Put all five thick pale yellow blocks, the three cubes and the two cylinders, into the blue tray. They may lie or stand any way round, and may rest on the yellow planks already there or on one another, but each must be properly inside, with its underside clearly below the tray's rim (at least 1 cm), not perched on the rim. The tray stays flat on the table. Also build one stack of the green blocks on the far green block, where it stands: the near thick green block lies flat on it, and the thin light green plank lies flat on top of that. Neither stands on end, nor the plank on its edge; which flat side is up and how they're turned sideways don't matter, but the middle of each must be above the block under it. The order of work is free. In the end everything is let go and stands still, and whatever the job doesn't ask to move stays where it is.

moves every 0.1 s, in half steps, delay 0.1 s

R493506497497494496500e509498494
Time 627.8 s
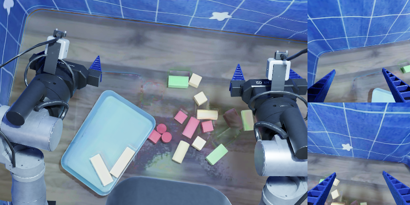C579 R565722318500554584600499501104e561722211 L454728330522558578596500473103e430724226

R475528486492478489500e531496482
R451560464484456479500e560488463
R435592434477440474500e582478447
R429618401469432475500e595466438
R435632365460430479500e596452438
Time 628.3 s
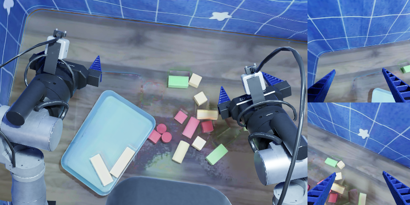C579 R553736308481565573592486537104e573719204 L454728330522558578596500473103e430724226

R449628341456434483500e589444443
R465608338460442491500e574444450
R480582357465456496500e556450461
R493548408477476498500e535468479
R497518462492492499500e513486492
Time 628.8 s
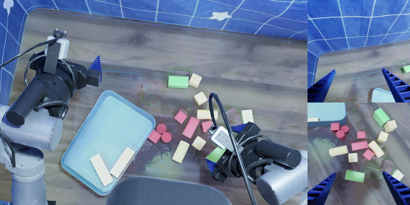C579 R543762272460586532560498580104e592707192 L454728330522558578596500473103e430724226

R499504492
hold
hold
hold
R489518506500498500460
R478536514500498500460
